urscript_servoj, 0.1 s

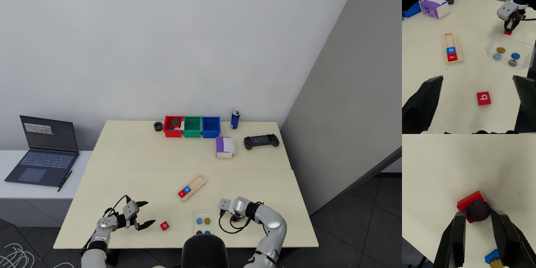R joints -89 -52 97 4 61 60 27, 286 -163 23, 3 -1 -100, 91 -41 3, 28. L joints -57 102 -84 7 -85 -22 -60, 269 226 164, 43 -80 -42, -88 -48 2, 83. Camera -48 17 1029, 65 -2 -76, -3 -100 0
servoj([-1.5536, -0.9060, 1.6974, 0.0619, 1.0639, 1.0467, 0.4644]) # right
rq_move(169) # right
servoj([-1.0004, 1.7796, -1.4693, 0.1229, -1.4813, -0.3753, -1.0506]) # left
rq_move(1) # left

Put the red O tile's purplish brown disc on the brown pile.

servoj([-1.5636, -0.9113, 1.6967, 0.0539, 1.0668, 1.0528, 0.4696]) # right
rq_move(187) # right
rq_move(0) # left
